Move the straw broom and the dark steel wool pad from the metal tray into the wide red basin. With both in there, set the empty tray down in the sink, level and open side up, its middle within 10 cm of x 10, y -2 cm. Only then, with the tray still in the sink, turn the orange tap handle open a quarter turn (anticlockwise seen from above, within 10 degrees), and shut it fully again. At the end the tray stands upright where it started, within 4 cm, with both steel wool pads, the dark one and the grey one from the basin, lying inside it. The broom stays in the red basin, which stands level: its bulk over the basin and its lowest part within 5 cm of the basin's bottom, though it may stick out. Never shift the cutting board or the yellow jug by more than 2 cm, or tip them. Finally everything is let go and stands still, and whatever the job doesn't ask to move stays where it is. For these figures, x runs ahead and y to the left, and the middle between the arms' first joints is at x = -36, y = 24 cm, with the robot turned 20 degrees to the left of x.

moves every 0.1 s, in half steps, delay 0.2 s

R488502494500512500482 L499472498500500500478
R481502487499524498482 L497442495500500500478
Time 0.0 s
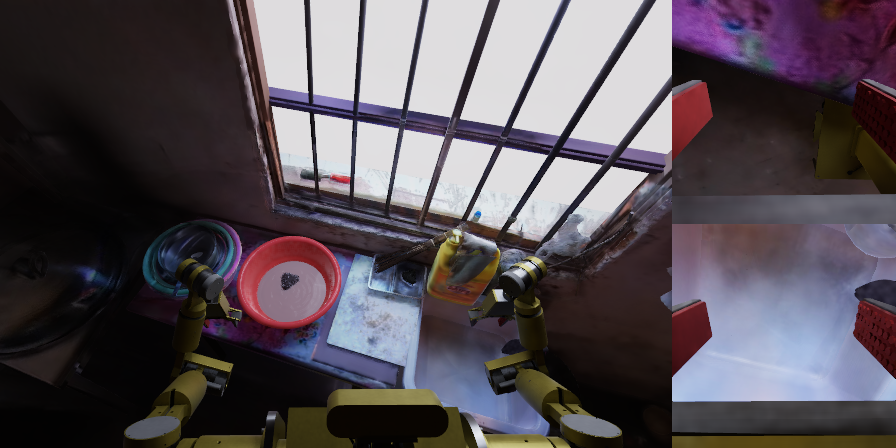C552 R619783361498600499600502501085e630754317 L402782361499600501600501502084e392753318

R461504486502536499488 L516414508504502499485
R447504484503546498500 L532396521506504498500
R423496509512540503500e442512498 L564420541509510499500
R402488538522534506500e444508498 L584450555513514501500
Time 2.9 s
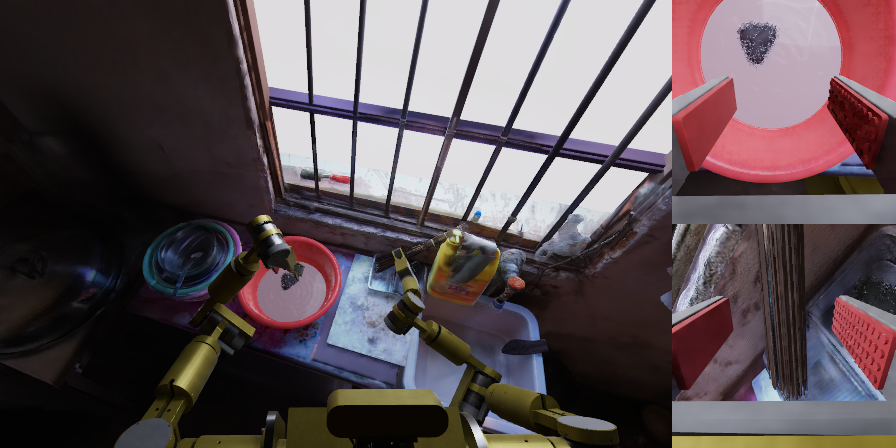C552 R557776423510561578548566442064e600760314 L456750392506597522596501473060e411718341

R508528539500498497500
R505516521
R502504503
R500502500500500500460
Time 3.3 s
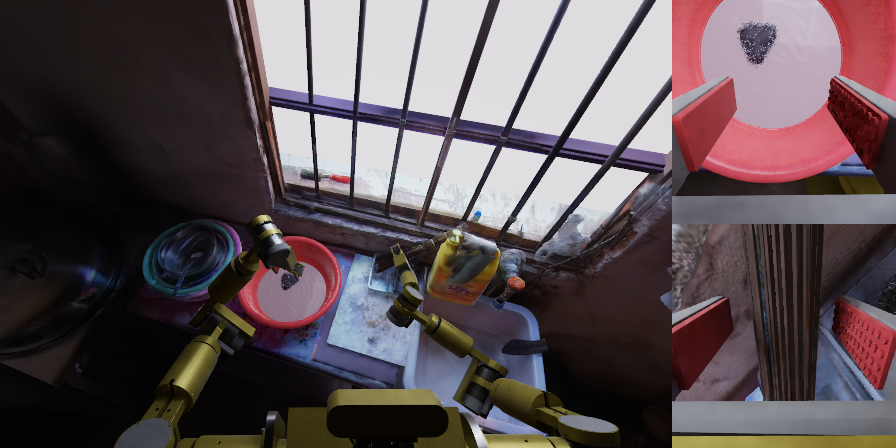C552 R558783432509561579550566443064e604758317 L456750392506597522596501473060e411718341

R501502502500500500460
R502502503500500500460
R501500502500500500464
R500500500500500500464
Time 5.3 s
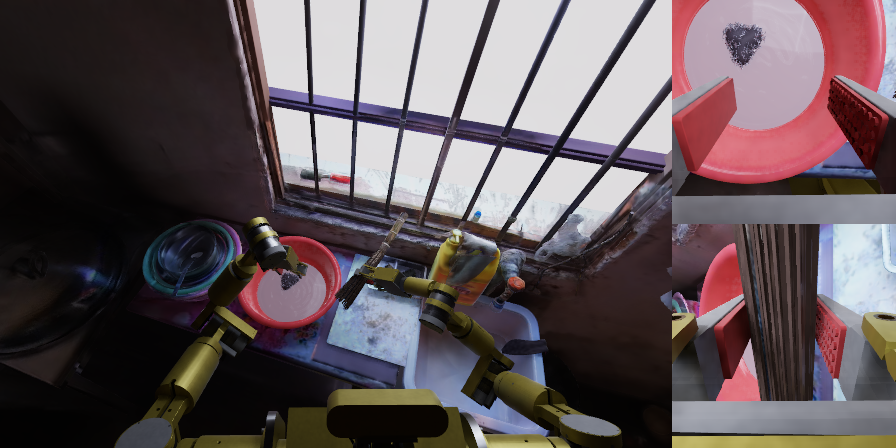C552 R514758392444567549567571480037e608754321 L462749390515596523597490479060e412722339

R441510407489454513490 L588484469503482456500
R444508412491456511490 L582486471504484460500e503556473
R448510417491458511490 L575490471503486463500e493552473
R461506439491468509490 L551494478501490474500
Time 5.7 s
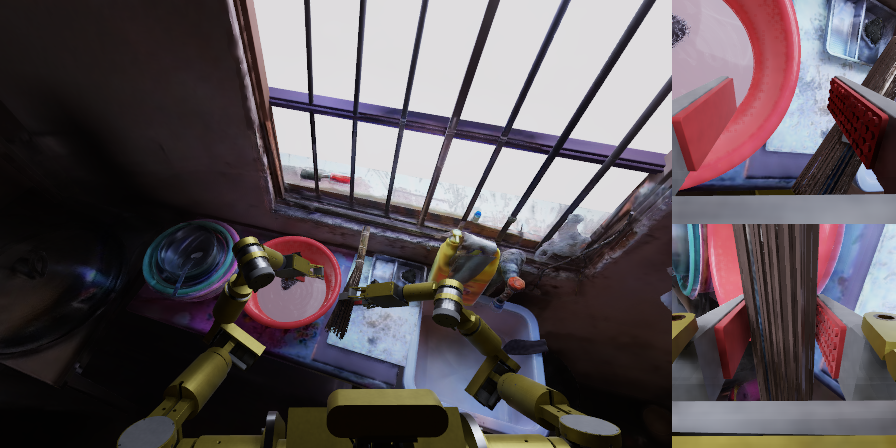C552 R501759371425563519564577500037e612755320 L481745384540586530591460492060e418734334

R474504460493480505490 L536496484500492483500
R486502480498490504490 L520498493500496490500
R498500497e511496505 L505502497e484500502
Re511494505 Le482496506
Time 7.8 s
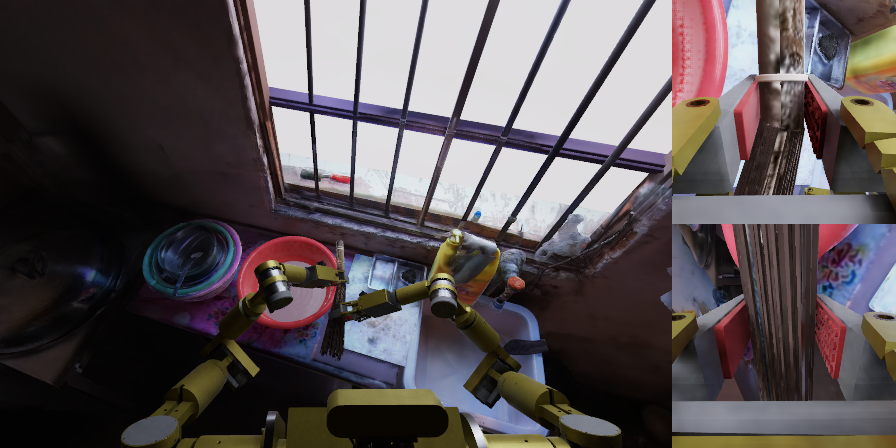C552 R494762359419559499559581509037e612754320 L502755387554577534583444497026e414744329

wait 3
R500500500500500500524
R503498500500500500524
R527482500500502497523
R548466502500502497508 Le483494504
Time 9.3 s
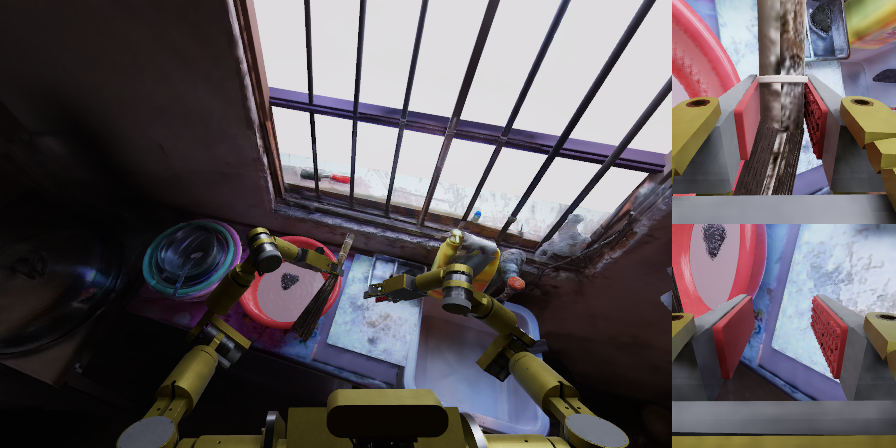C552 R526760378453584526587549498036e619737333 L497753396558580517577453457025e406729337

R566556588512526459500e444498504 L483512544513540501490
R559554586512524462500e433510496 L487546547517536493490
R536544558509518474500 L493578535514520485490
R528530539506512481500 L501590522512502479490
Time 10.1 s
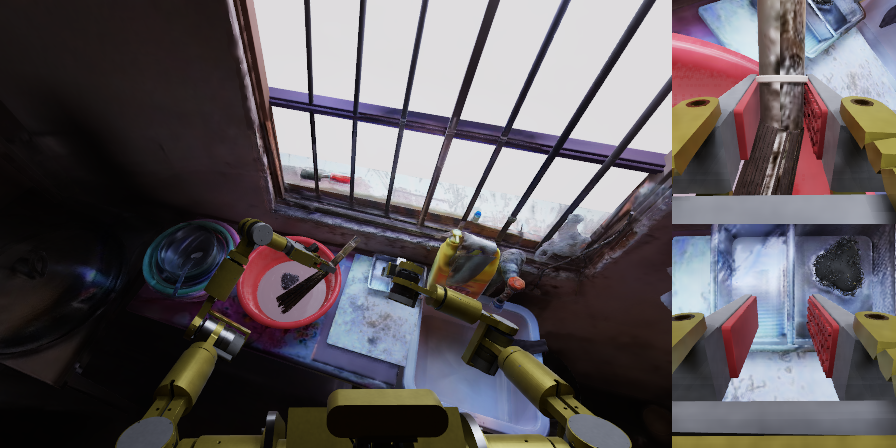C552 R548777406504589546597508475033e606731336 L493771409568573507549461422025e405728337

L497496502500500500519
L497494502500500500519
L477476502500496500518
Re485512493 L458458500498496501507
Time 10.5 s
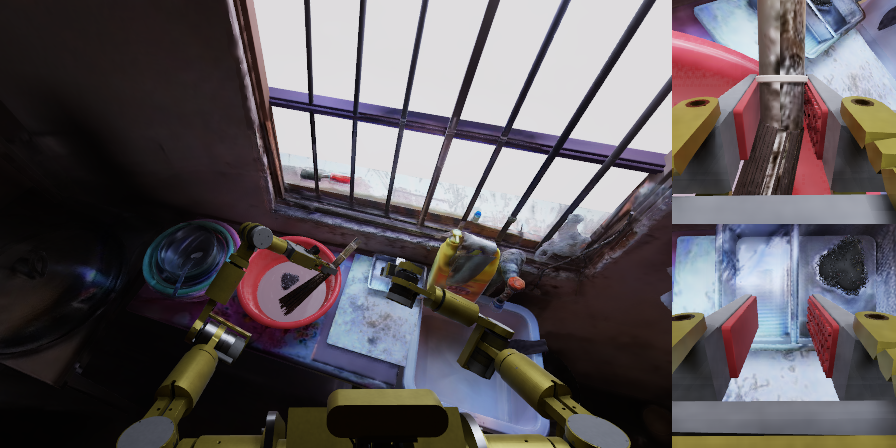C552 R547778405504589545597508476033e604733335 L493773409569572507548461422026e405731336

Re484512492 L443452496495480511518
L435448495490464520518
L443458492489460523513
L453468492489456525500
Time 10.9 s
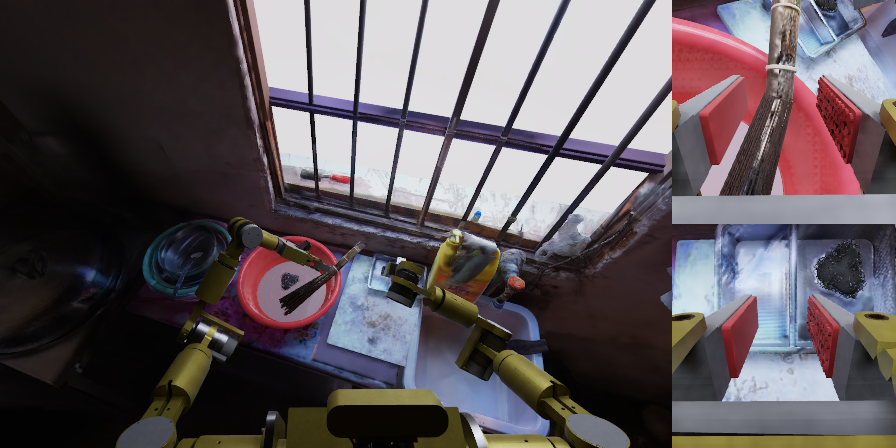C552 R547777406504589546597508475033e603734334 L484764408564576512559461429051e400729336

L455468493489456525500
L455466493489456525500
L460468492487458524500
Re489506495 L463468492489460523500e544458517
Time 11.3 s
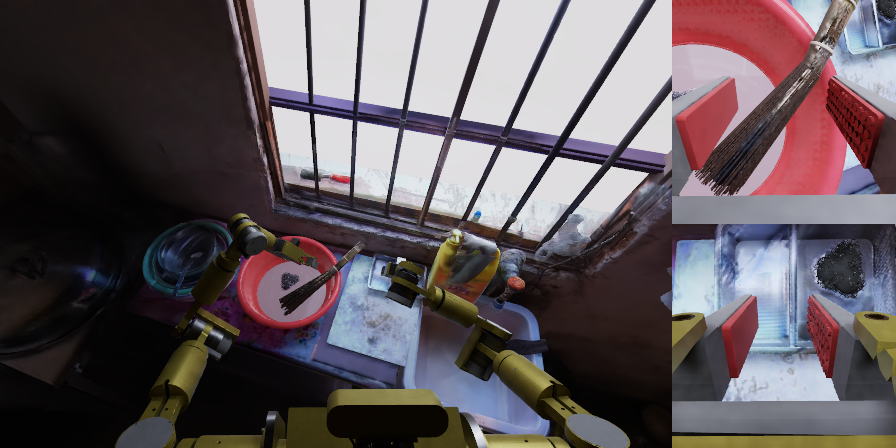C552 R547777406504589546596508475033e603735334 L472758406542588521586469459058e399724338

Re488506494 L472476495493470517500e541472512
L486482498495480511500
L490490500496490505500
L498496501
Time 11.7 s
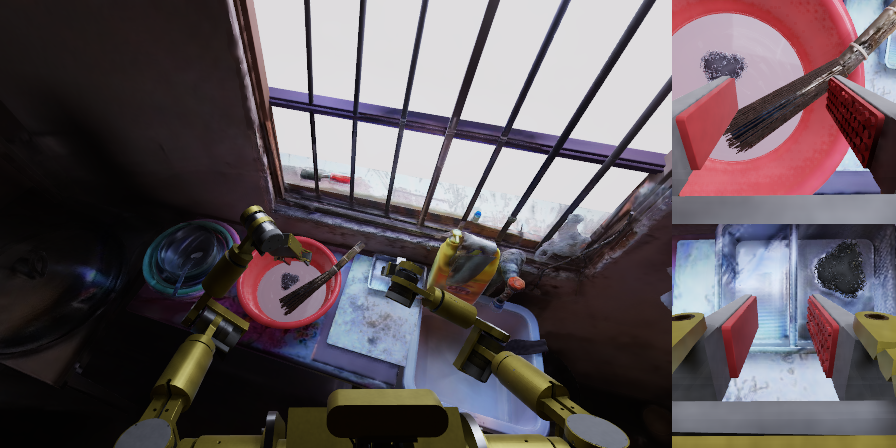C552 R547777406504589546597508475033e602735334 L465752404521595523597482485058e406717341

hold
hold
hold
hold
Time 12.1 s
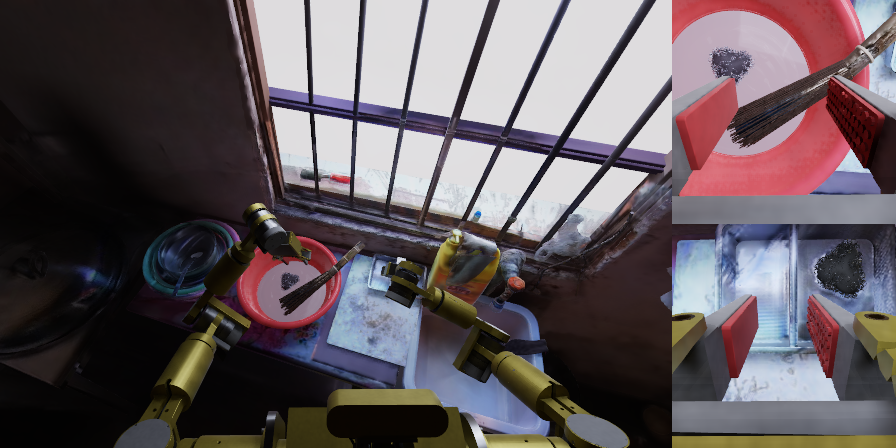C552 R547777406504589546597508475033e602736333 L464751404519596522598483488058e408715341

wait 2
R502520503
R503540505497500500500
R505554504493500500500
R506562505494500502500
R508566504496500501500
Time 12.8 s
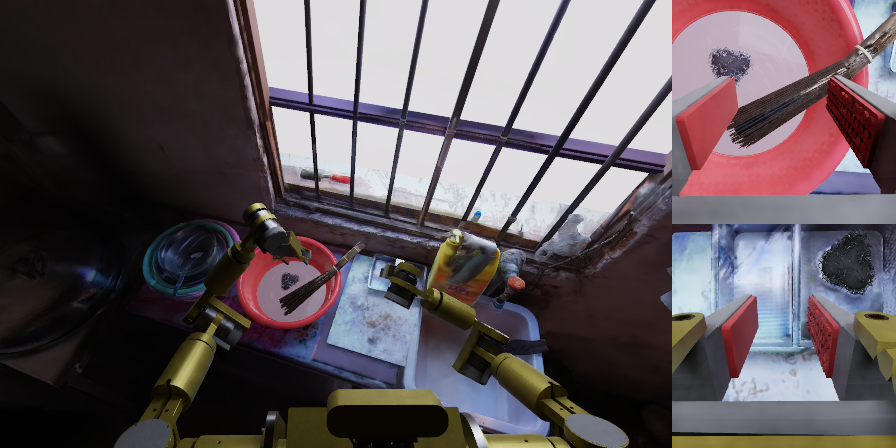C552 R547782406503590544597509476033e602738332 L464751404519596522598483488058e408715342

R508566504494500502500
R508554504
R507540503497500500500e493518487
R503520500e489510491
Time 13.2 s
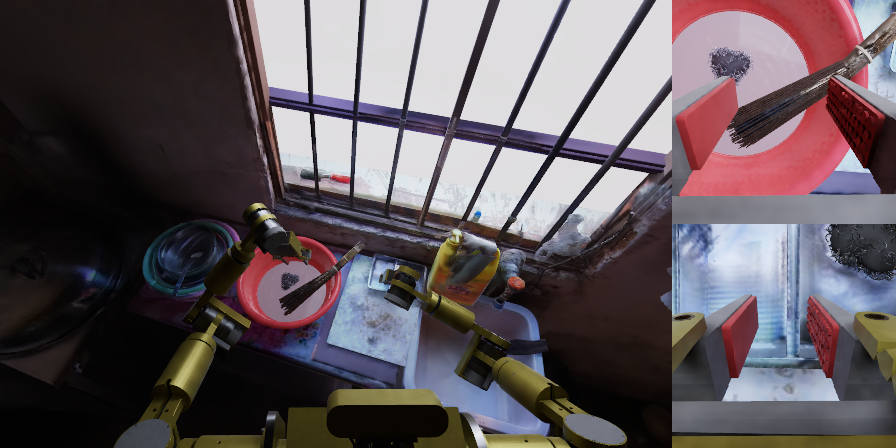C552 R548796408502591541597509476033e604742330 L464751404519596522598483488058e408715342

R499506498
R498502501500500500468
R500502503500500500468
R500500500500500500480
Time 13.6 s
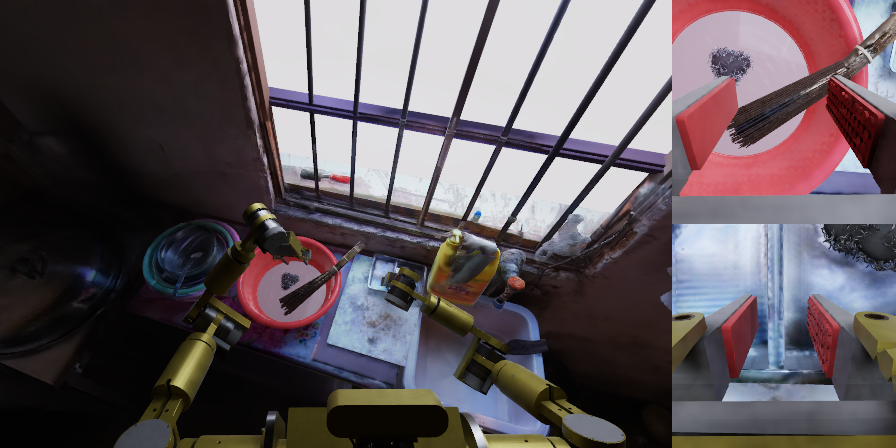C552 R550801408503592540597508475027e604744328 L464751404519596522598483488058e408715342

R502500499500500500492
R501502502500500500492
R501502502500502500492
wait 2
R498474497
R498448494
R486426473500492500492
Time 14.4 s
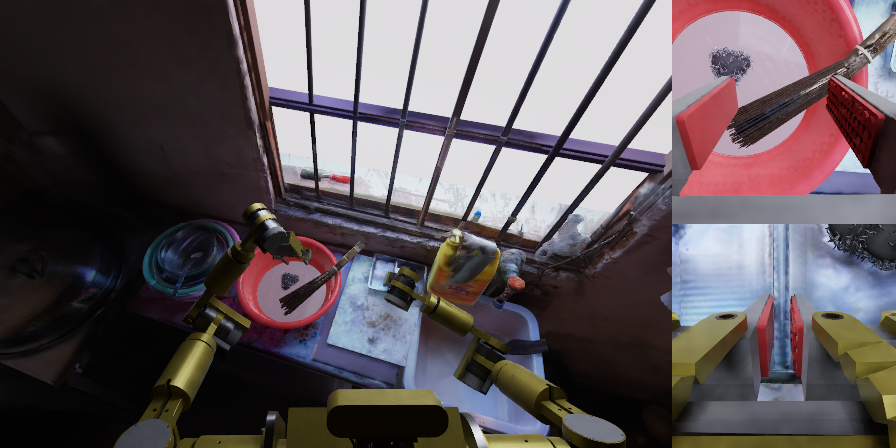C552 R550800407503592539596508475010e603744329 L464751404519596522598483488058e408715342

R477414450500484500492
R467422430501478502492 L511500492496488501500
R461434415501476502492 L522500482493478500500e539502499
R455440409500472500492 L535498470487468499500e554498500
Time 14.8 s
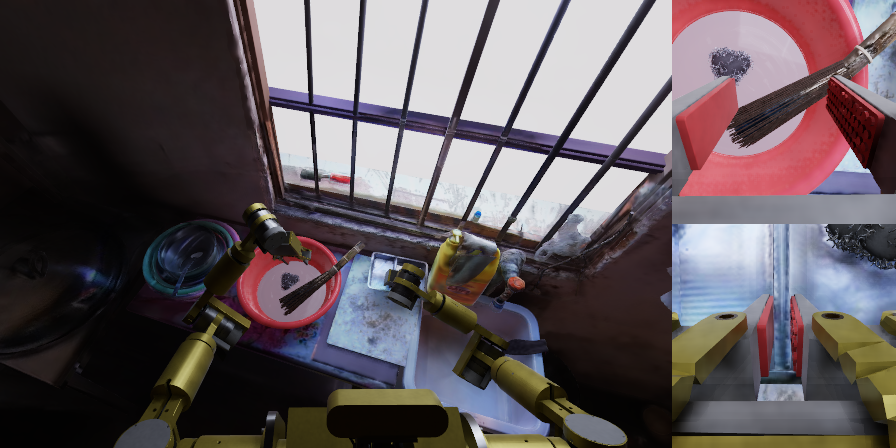C552 R546784399500592539598508482010e602741330 L464751403519596522598483491058e409715342

R450442410500470500492 L545498463482458498500
R438450417501462502492 L548496461482458498500
R426458420501454502492 L550496459480456500500
R419474432500452500492 L551498458480454500500
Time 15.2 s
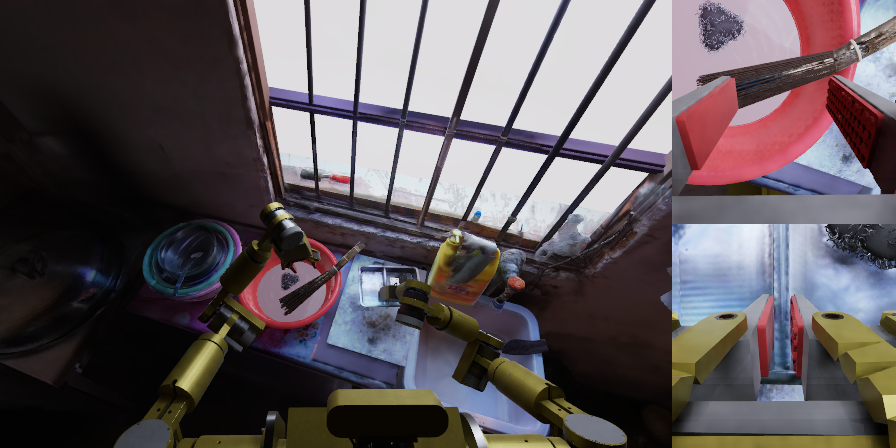C552 R538773381493592538600508500010e599741330 L470751398514598517597483516058e418713342

R416488447500450500492 L551496458482454498500
R415498460500448500492 L551496458480456500500e535468497
R415504467500448500492 L551496458480456500500e526464499
R422506470501454502492 L542496463483458500500
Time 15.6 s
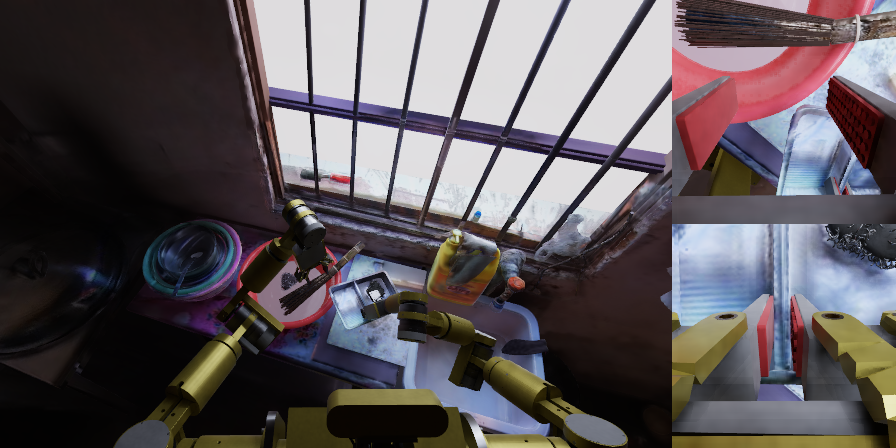C552 R518767365477592531590508542010e592738330 L482751388510599505581489557058e432709340

R426506472501456502492 L543498464483460500500
R445504478500466500492 L535498473487470499500
R462502485500478500492 L523498481492480499500
R481500494500490500492 L510498490494490499500
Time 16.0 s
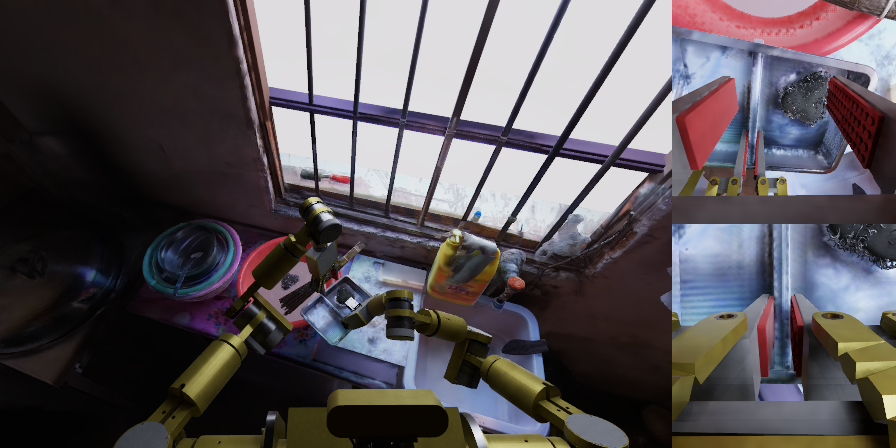C552 R502768359467592522571508570010e589735331 L491750380510599495560498580058e438703339

R496500501
hold
hold
hold
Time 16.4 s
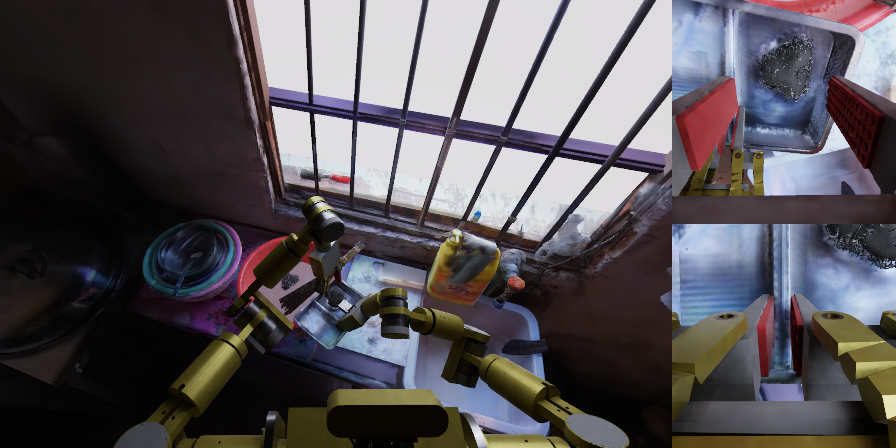C552 R498769357466592519564508576010e587734331 L493750378511599492553501585058e438702339

L503526500500504500505
L504552499500506500505
L505568497500506500500
L507574495500506500500e477538502
L505566497498506501500e475524506
L499556498500506503500
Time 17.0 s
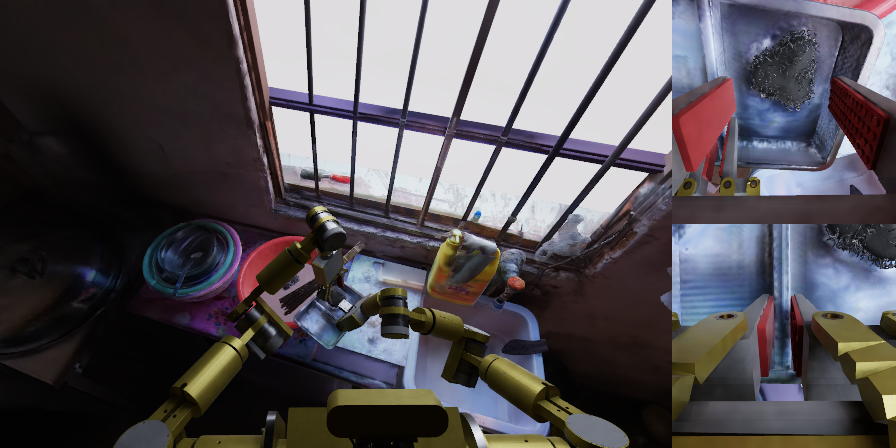C552 R498769357466592519564508576010e587734331 L496761378512599492557500582061e438708339

L502528499
L500506497
L500502500500500500460
L500504500500500500460
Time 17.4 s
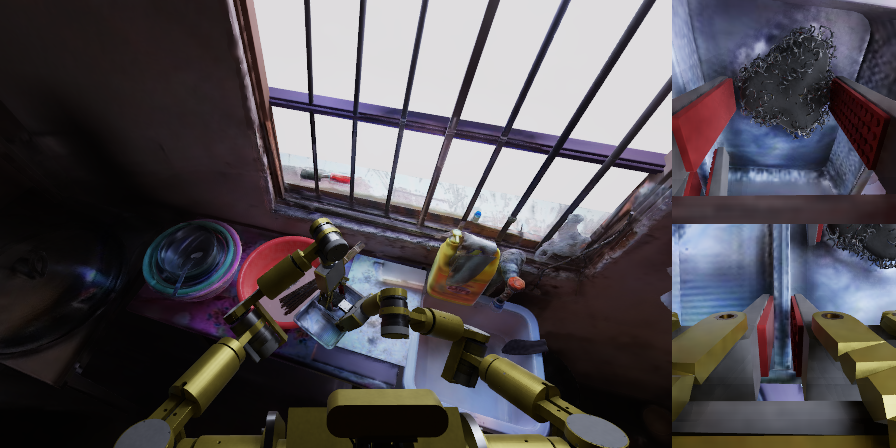C552 R498769357466592519564508576010e587734331 L496770377511599491560501580061e435712339

L500502500500500500460e486492505
L500500500500498500460e486492505
L497500502500498500460
L498500501500500500460
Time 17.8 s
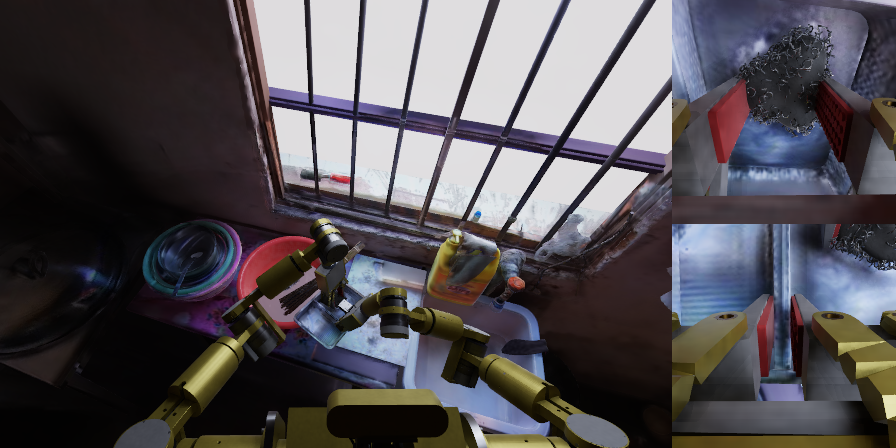C552 R498769357466592519565508576010e587734331 L497770377511599491560500580041e434712339

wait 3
L497474500
L496446501
L470432517500494500490
L442426529500488500490
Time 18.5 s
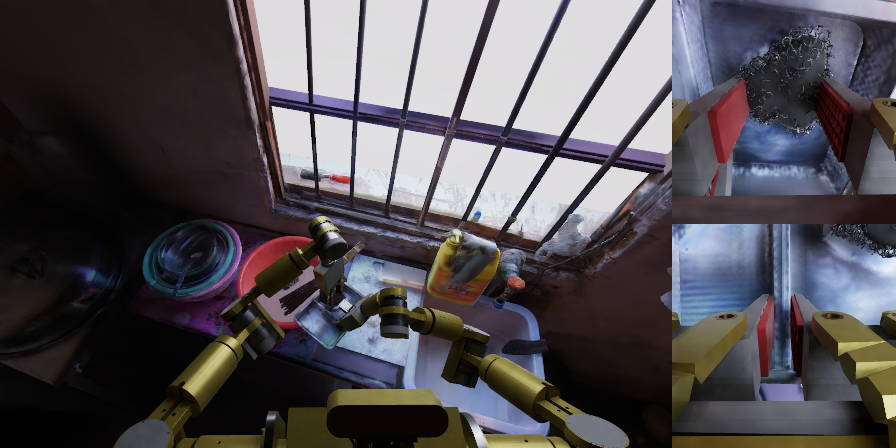C552 R498769357466592519565508576010e587734331 L495767377511599492559501581041e433709340

R520500498500512500492 L414460542502478499490
R542502497500526500492 L396496550502472499490
R564506496500540500492e521522495 L388510550500472500490
R580508495500550500492e520528490 L390510552500472500490
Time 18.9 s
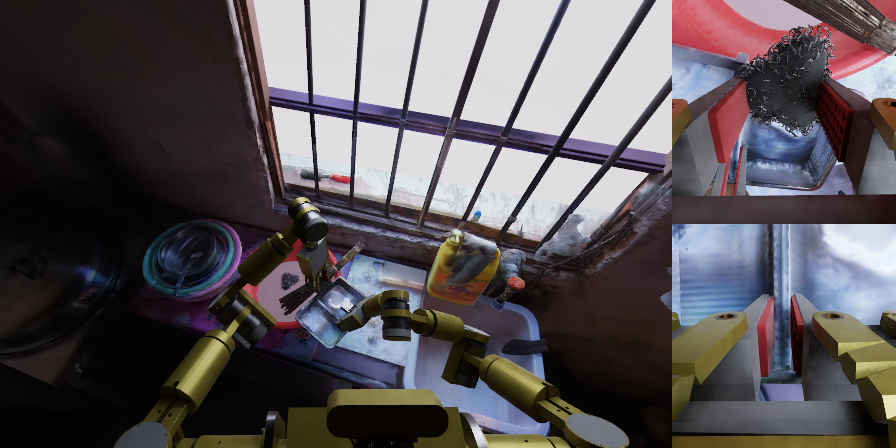C552 R500768357467592522570508571010e588735331 L482755384512599493549500587041e425704342

R584510494502552499492 L390512552500472500490
R584510494500554500492 L390514549500472500490
R581510493500554500492 L397536545500474500490
R577512494500554500492 L403558543500476500490
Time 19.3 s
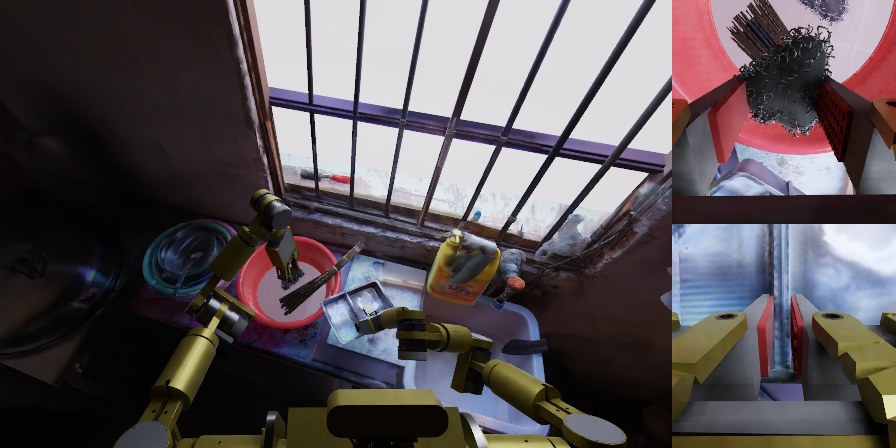C552 R515769357476592532590508544010e591740329 L461757394513599496532500595041e412706343

R570514492498552501492 L424584532498480501490e473550487
R566514492498554501492 L446604521498486501490e488564484
R563516495500556500492 L464614511499490498490
R558518495500554500492 L469616508498492501490
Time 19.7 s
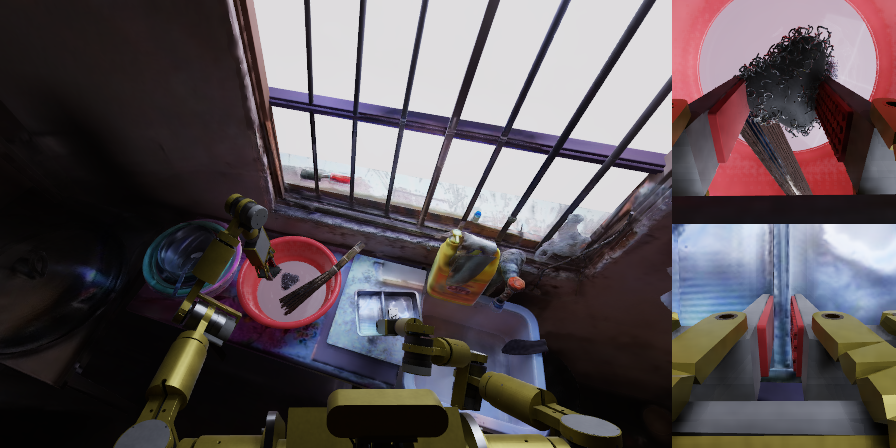C552 R534772356492592539600508502010e589749321 L440769404513599499514500599041e401712341

R555520495498554501492e497512485 L482598503
R554522496498554501492e500508490 L496578498500496500490
R555520498499554498492 L502560499
R555520498499556498492 L503548498
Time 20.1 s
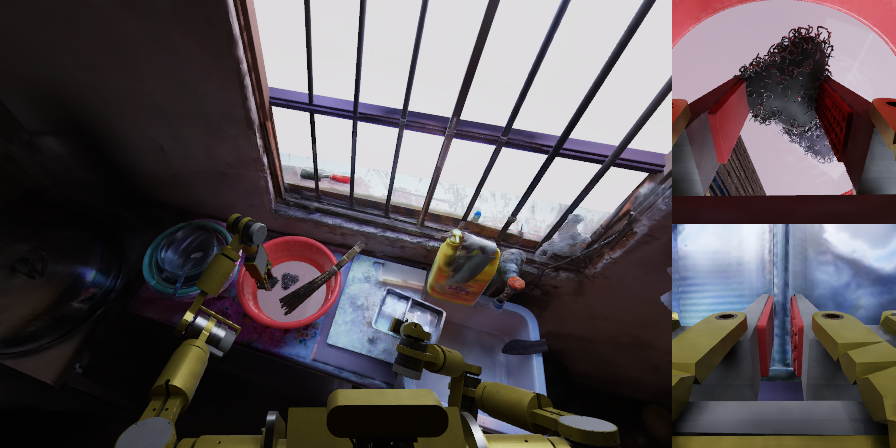C552 R549776355510592538589509455010e585755314 L435795406514599499508500600041e399725338

R558520498500556500492 L503524498
R561522496500554500492 L500504497
R571524496500554500492 L500498500500500500517
R580526495500556500492 L498498501500500500517
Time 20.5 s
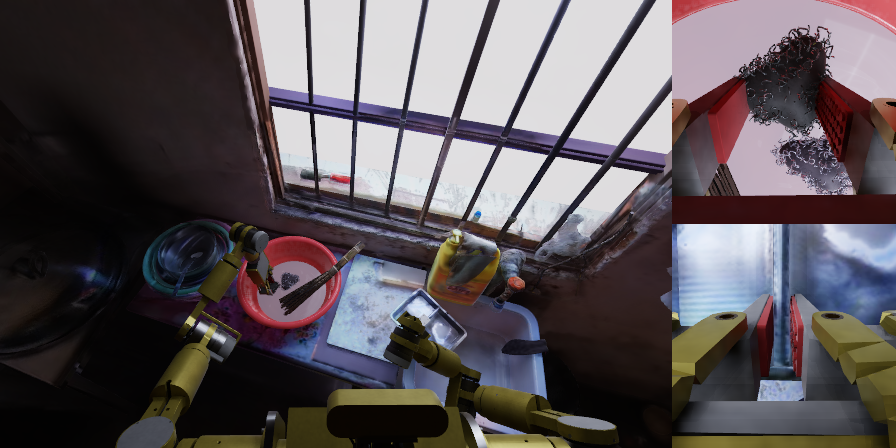C552 R560780355524592532565509425010e584756312 L434802406514599499507500600041e399729336

R593528495497556500492 L496472501500500500520
R601530494497556500492 L493448500500500500512
R607542495500554500492 L491424504500500500505
R611554494500550500492e568526485 L488408504
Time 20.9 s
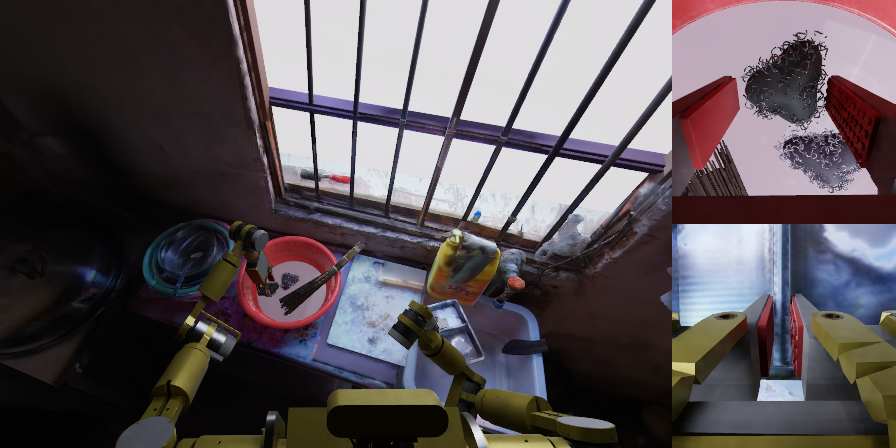C552 R580786354535592517522509403009e589761309 L434799406513599499508500600058e399727337

R588582496499538498492e568532471 L489424505
R563606499499526498492 L493446505e507478507
R541620495499514498492 L497474502e511494502
R524626495499506498492 L503494500
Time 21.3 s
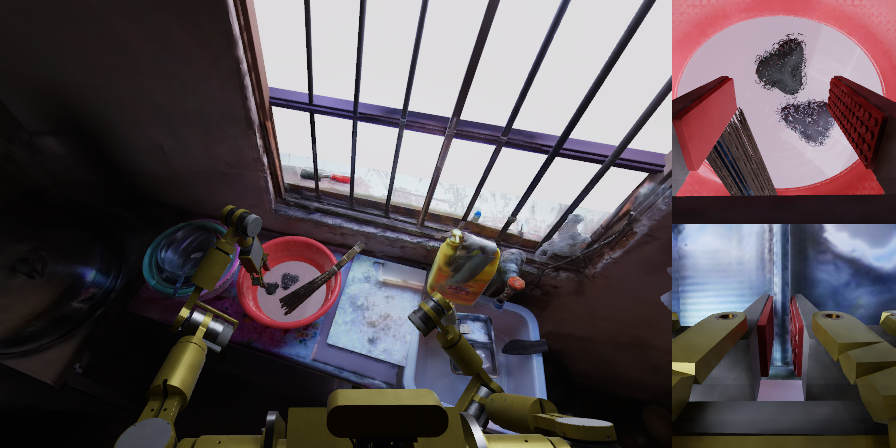C552 R601801354538592504489509401010e601767304 L432782406513599499507500600060e398720339

R517626496
R517624496497502500492
R513602493e528510477
R511578495499502498492e523506488
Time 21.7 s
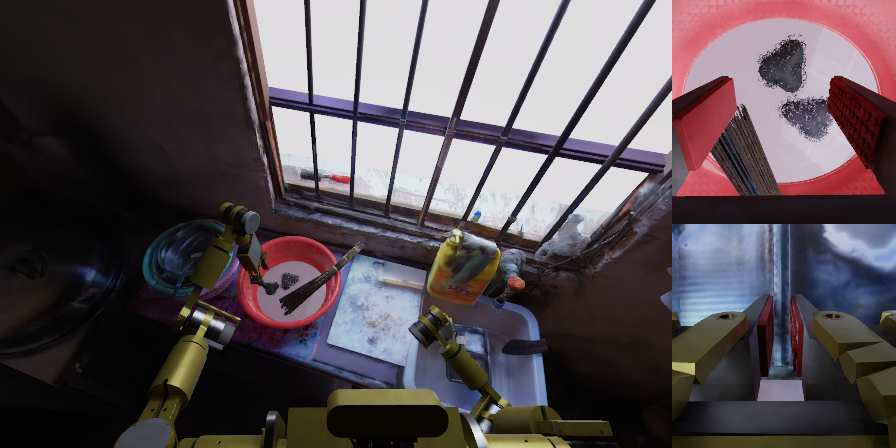C552 R605828355538592503484509402010e609773294 L431781406514599499507500600060e399719339

R508556497
R503542498
R502522499
R500504497
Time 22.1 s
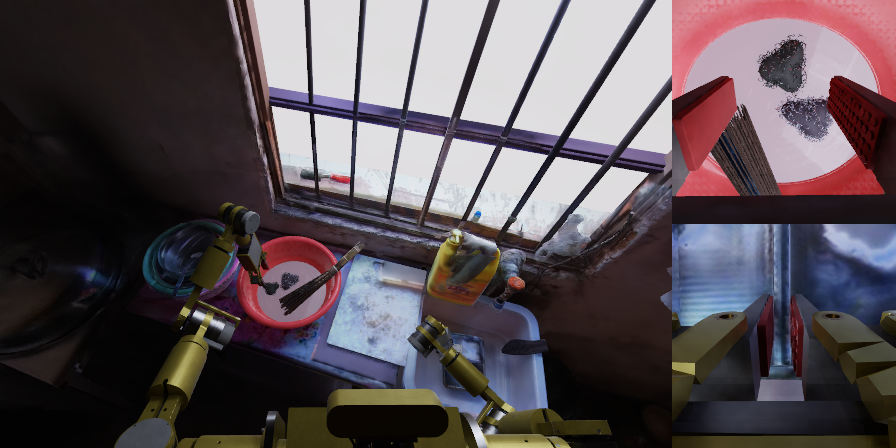C552 R606844354538592502483509402010e612775290 L431781406514599499507500600060e399719339

hold
hold
hold
R500498500500500500522
R500498500500500500522
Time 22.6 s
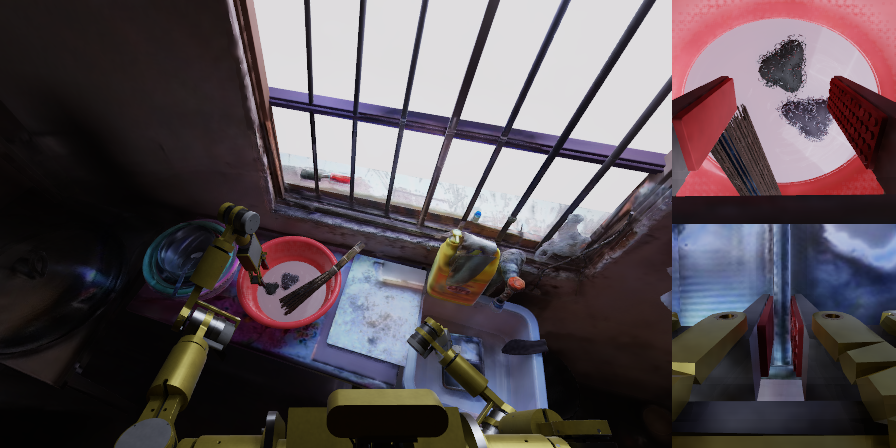C552 R606846354539592501484508402010e612775290 L431781406514599499507500600060e399719339

R490472500500502500519
R479448498500502500505
R481420501503516508531
R491398501505532514531
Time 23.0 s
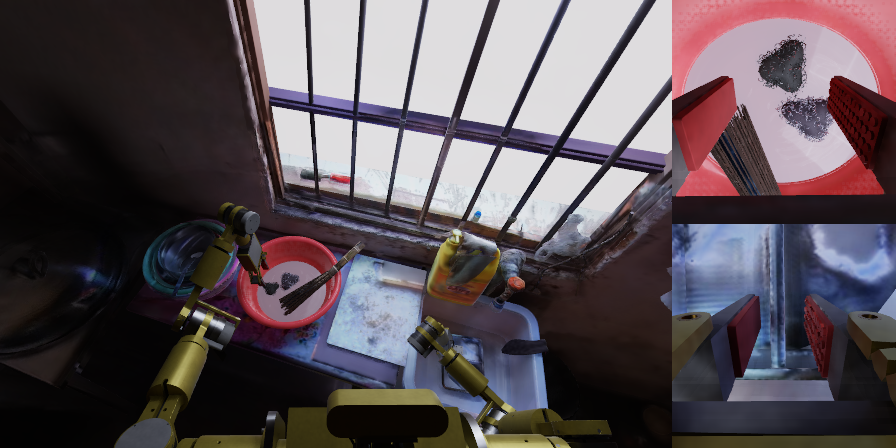C552 R606842353540592500482508402029e612774291 L431781406514599499507500600060e399719339

R502400503507544517522e491482536
R514410502508550519505e498480536
R520412503508550519500
R517410503508550519500
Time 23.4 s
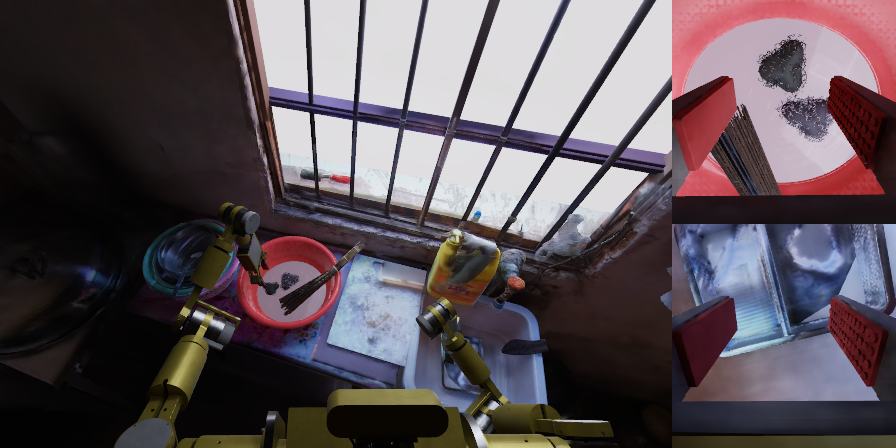C552 R604824353531595495460508409059e608772296 L431781406514599499507500600060e399719339

R518406504508550519500
R523404505507552517500
R529398509509552513505
R533390511510552510505
